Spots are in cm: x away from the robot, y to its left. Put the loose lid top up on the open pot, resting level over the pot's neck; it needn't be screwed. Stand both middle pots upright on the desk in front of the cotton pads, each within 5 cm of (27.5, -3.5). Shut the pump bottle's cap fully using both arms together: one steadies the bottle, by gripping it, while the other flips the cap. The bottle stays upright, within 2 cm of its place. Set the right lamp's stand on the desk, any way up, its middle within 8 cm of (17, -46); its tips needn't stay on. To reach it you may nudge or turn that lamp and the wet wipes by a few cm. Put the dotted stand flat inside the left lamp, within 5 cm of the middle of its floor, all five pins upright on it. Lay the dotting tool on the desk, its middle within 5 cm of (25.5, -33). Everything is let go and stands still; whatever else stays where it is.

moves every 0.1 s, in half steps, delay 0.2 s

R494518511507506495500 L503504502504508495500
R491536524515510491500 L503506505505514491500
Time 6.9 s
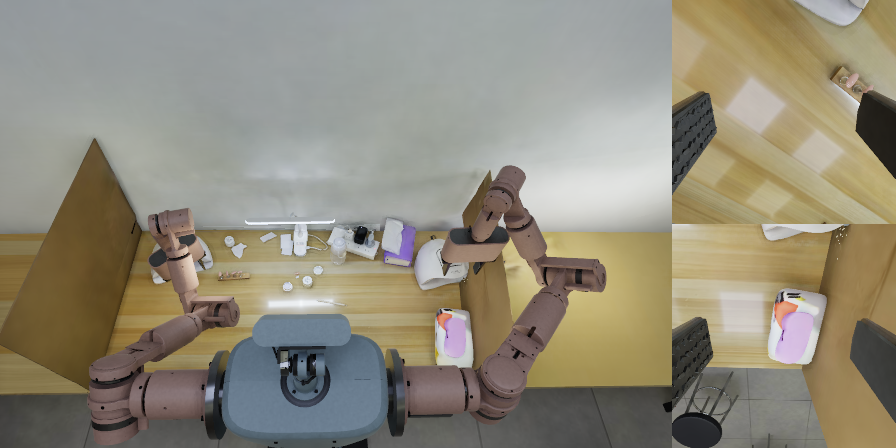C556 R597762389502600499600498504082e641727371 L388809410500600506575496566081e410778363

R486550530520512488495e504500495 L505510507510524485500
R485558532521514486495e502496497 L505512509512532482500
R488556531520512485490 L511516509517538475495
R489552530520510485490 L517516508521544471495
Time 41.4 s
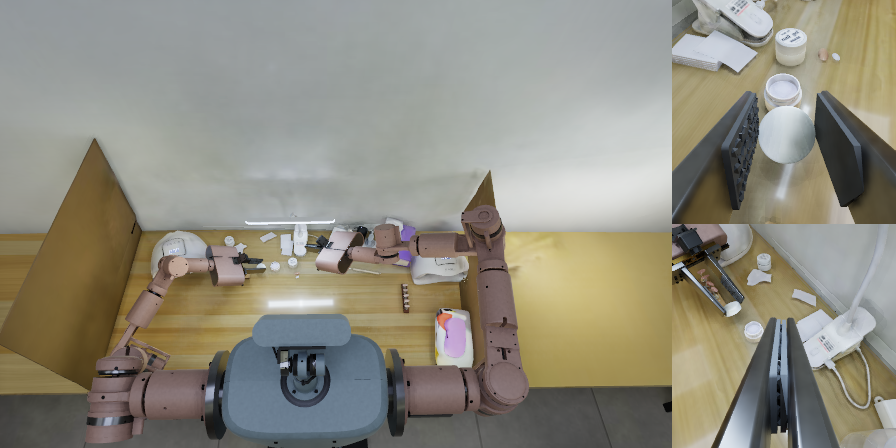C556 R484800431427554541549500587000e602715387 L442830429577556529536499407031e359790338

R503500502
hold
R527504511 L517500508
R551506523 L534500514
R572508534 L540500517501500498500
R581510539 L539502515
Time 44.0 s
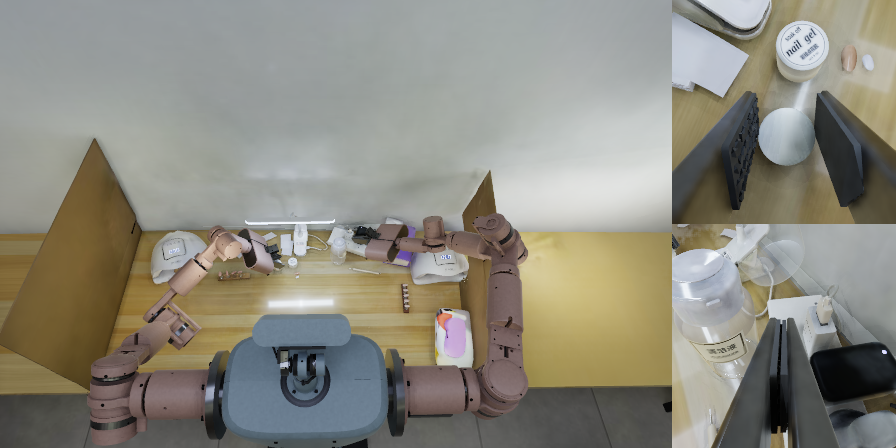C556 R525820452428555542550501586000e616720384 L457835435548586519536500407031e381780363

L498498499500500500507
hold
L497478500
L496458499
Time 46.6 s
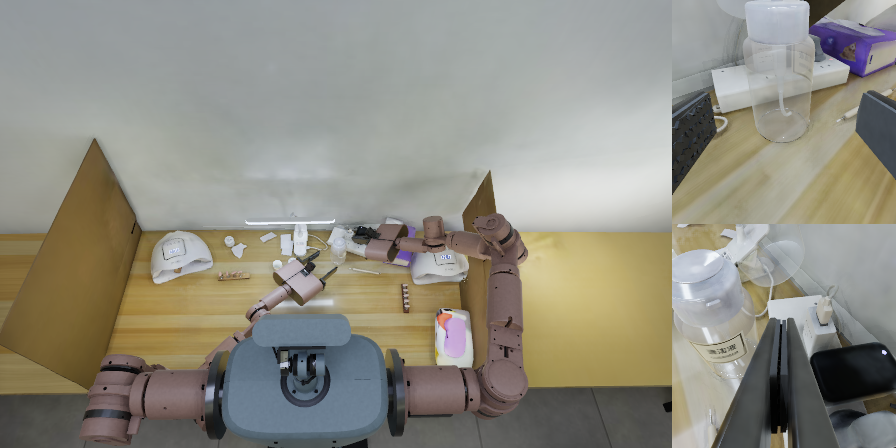C556 R525820452428555542550501586000e616720384 L502827435568526569571500430081e408806319

L530506534
L528506532
L529508531498498499495
L529508531498498499495
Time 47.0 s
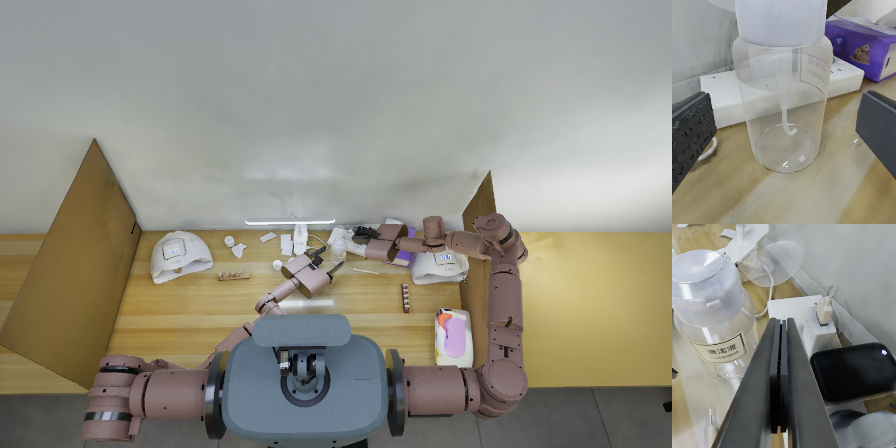C556 R525820452428555542550501586000e616720384 L508829441568526569571500430081e414803325

L519502518500500500490e513488523
L505498507500500500490
L499500502503502502490
L500500500500500500490
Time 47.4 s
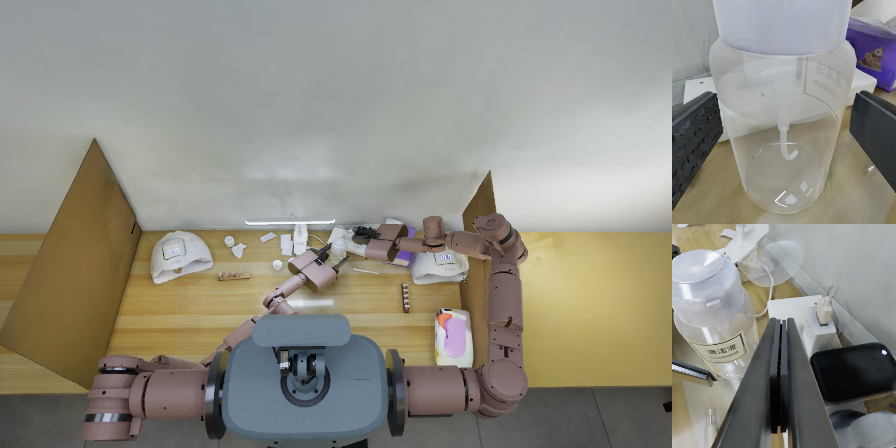C556 R525820452428555542550501586000e616720384 L512830445567526569572498431072e418800329

L500500500500500500490
L500500500500500500490
L499500502500500500490
L500500500500500500490
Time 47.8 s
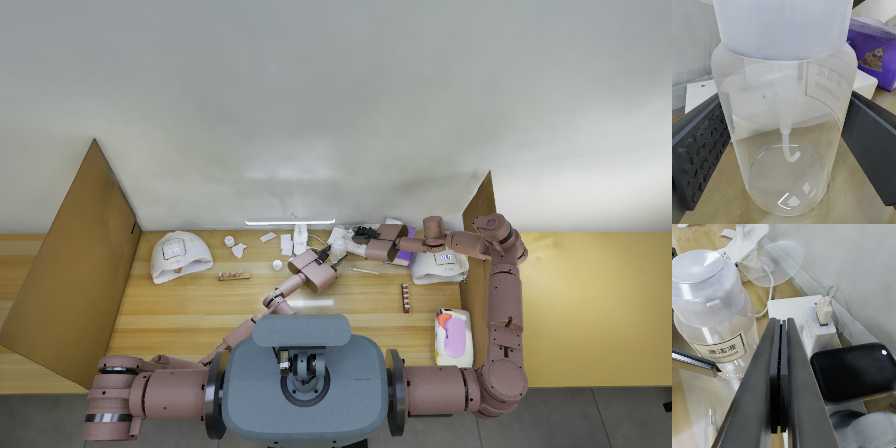C556 R525820452428555542550501586000e616720384 L512830445567526569572500430057e417800330

L500500500500500500495
R482510506 L500500500500500500495
R466522514 L500500500500500500495
R455530515 L500500500500500500505
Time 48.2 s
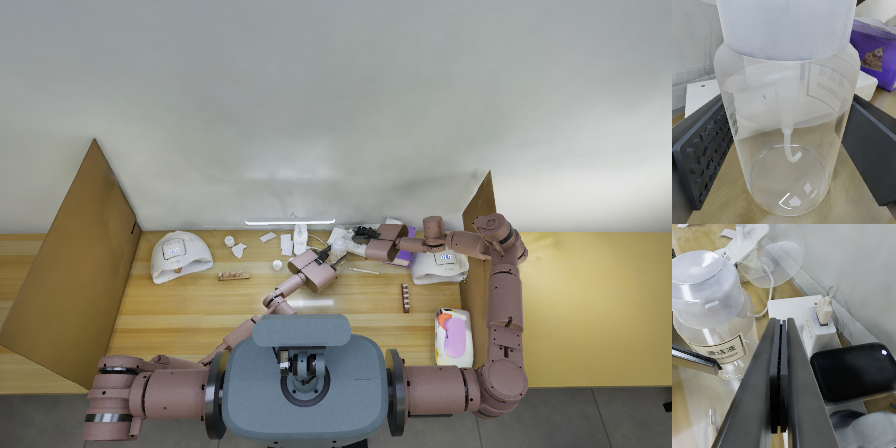C556 R525820453428555542551500586000e614721384 L512830445567526569572500430056e417800330

R454530517
R465504515
R476480514
R487460513
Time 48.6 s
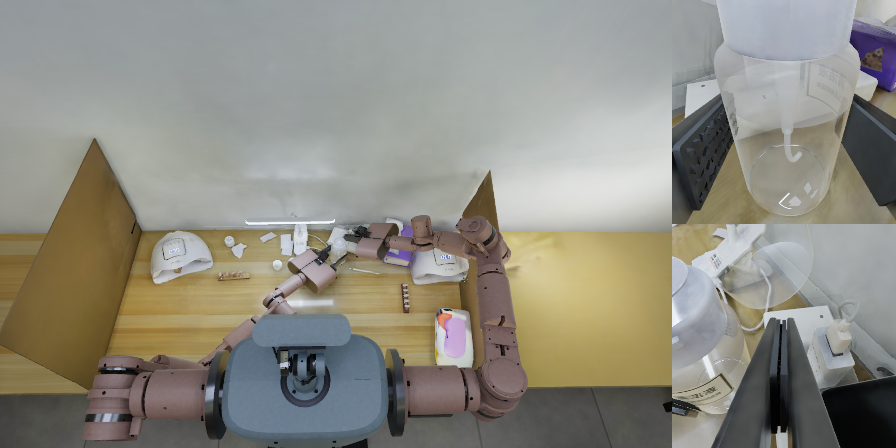C556 R516825456428555542551501586000e607724386 L512830445567526569572500430056e417800330

R495452509
R495448503
R492448497
R491456483
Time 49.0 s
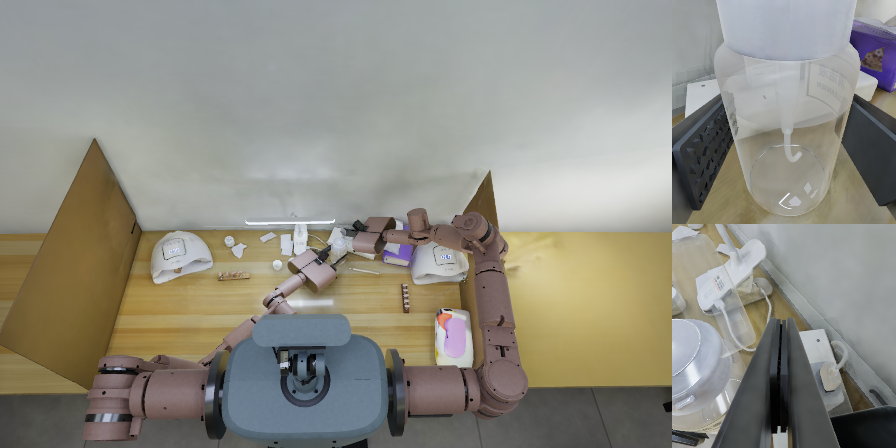C556 R515817458427555542550501586000e605719387 L512830445567526569572499430056e417800330

R490462471
R491478460
R489488456
R491500457
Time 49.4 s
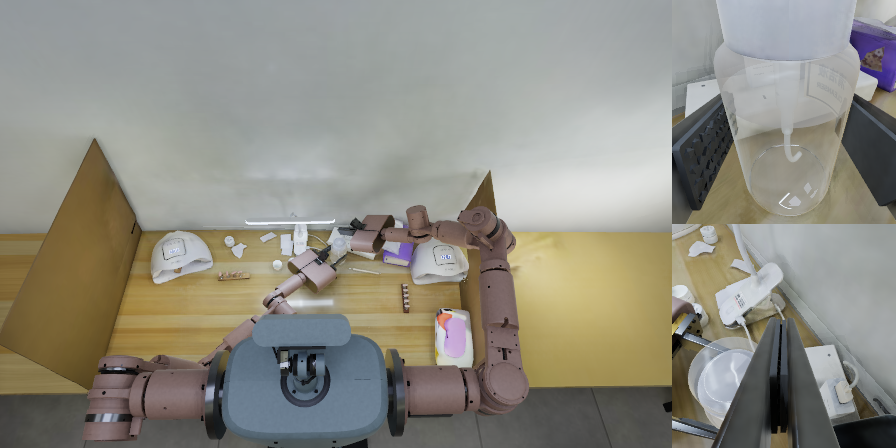C556 R512808452427555541550500587000e607712386 L512830445567526569572499430056e417800330

R493506461
R499512476
R499514492
R501510498
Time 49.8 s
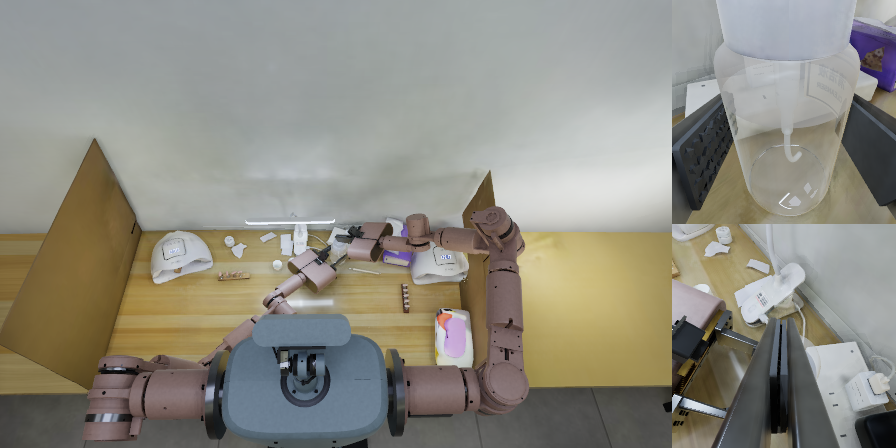C556 R510809445427554541550501587000e612713385 L512830445567526569572499430056e417800330

R501504498
R503504500
R501504498
R501504498
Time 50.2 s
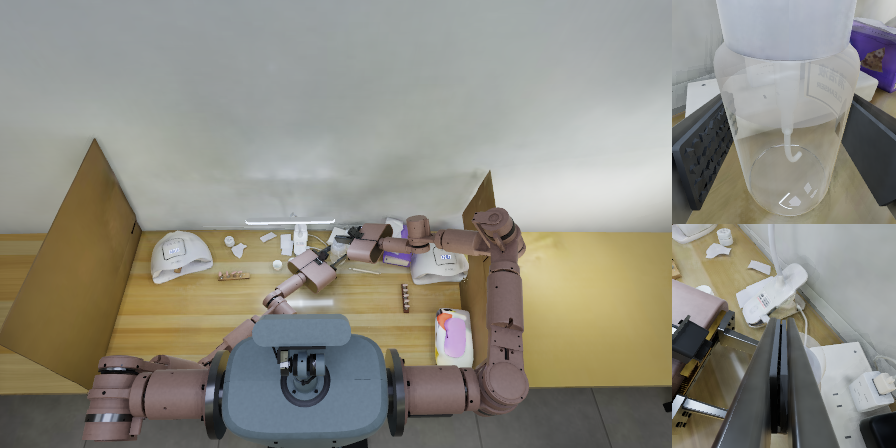C556 R510809445427554542550501587000e613714384 L512830445567526569572499431056e417800330

R503504500
R503504500
R503504500
R509488495 L500500500500500500526
R516472492 L498500499500500500526
R526466487501500498540 L498500499498500499511
R532466485503500500540
R545480479500502500539 L482488484504500495500
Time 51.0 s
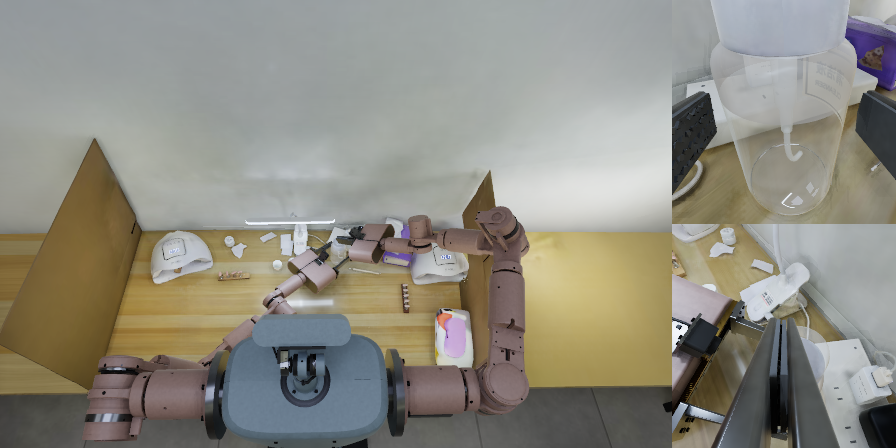C556 R512806443427555541550501587021e616711383 L512830445567526569572500430081e416801329

R555492475500502500520 L468476467506500492500
R554498474500500500507 L456476452508500493500
R550498478 L451474449509500492500
R530498488 L453478450508500493500
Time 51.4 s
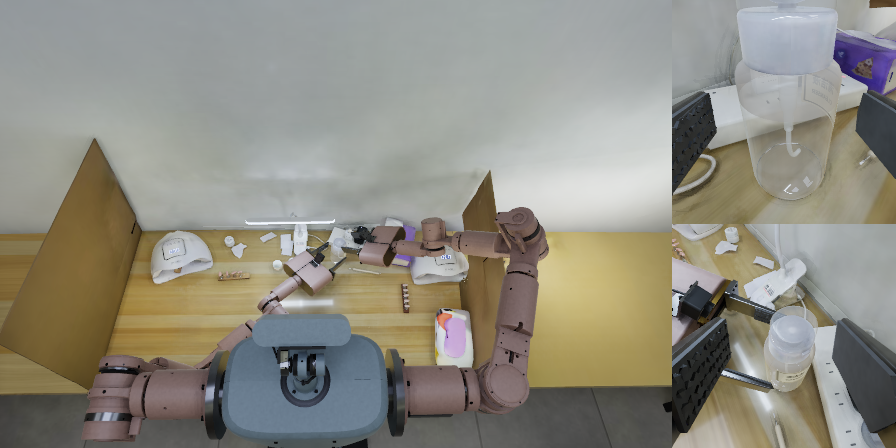C556 R522803438428555542550501587060e625708379 L507825440568520570572500430081e411804324

R510498497 L456478452508500493500
L474488472
L492502488
hold
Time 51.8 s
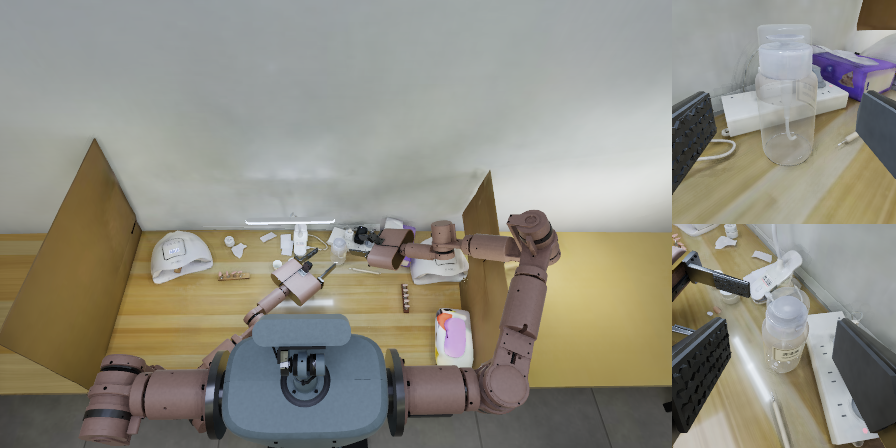C556 R526803436428555542550501586060e629707377 L498820432569512571572500431081e403807315

hold
hold
hold
hold
